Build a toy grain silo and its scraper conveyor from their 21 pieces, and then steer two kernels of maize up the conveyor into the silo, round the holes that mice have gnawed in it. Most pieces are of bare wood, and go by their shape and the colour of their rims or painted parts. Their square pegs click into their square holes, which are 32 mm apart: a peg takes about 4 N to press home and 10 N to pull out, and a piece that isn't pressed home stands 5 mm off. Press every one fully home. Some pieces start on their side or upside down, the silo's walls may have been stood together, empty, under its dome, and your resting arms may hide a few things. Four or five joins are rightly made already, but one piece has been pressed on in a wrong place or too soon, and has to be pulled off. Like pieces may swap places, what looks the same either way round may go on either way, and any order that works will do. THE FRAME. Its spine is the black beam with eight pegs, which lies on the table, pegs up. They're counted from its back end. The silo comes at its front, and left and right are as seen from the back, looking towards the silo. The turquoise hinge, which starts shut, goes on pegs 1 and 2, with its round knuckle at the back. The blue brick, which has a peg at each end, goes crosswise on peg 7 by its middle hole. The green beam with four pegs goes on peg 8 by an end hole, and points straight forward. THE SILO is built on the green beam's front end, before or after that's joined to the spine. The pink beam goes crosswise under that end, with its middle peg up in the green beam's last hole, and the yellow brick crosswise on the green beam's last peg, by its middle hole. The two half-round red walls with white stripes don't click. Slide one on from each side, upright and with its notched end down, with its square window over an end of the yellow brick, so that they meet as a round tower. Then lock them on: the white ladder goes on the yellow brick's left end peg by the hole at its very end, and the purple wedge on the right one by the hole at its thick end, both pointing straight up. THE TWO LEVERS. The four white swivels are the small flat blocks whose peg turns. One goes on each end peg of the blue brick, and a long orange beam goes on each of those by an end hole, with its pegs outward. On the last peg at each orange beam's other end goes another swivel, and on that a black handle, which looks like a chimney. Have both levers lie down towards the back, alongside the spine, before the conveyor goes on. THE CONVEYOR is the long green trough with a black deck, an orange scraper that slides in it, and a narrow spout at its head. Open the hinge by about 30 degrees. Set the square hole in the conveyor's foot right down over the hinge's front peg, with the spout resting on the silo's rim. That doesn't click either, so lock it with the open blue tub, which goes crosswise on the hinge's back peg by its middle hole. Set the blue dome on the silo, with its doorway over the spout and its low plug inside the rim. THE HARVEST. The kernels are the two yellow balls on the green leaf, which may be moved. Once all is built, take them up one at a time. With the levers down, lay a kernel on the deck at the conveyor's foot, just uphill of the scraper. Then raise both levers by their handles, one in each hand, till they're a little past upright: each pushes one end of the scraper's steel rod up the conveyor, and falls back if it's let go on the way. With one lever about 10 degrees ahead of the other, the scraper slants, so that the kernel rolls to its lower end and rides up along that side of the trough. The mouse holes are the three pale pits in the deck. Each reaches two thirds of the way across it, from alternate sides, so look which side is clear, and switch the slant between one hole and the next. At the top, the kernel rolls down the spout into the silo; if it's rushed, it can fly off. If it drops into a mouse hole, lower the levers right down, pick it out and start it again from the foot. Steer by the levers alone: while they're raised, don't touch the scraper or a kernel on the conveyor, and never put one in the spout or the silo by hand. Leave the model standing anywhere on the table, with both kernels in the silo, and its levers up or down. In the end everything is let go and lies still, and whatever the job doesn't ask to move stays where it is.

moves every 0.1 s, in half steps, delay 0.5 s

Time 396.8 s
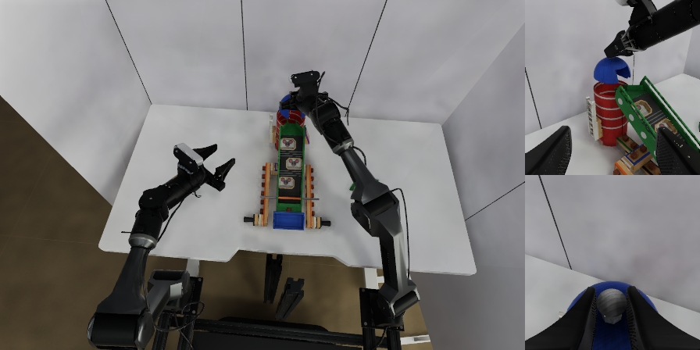C560 R529680427476550583596498529020 L479673366565517574575500434059

R487496491506512502490
R487486491506508504490
R487484493506502504490
R489486493
R487486493
R487486493
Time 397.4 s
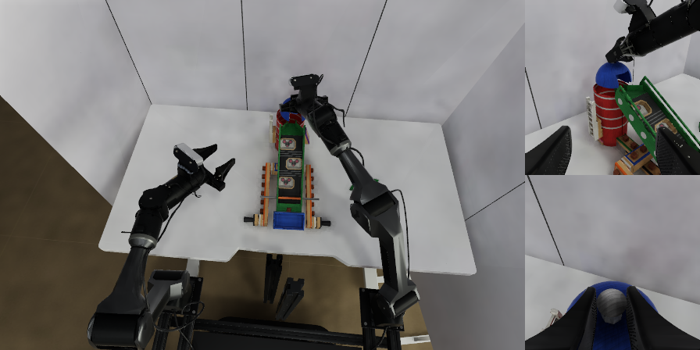C560 R530684427482551584597497522020 L479673366565517574575500434059

R490488495
R492490495
R496494498
hold
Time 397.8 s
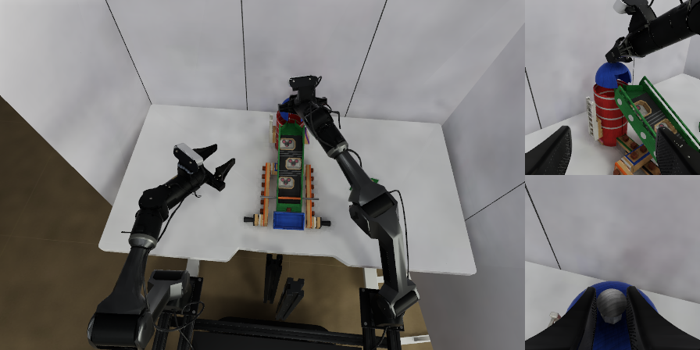C560 R530684427484550585598497520020 L479673366565517574575500434059

R504500502
R504500504
R504500504
R504500502
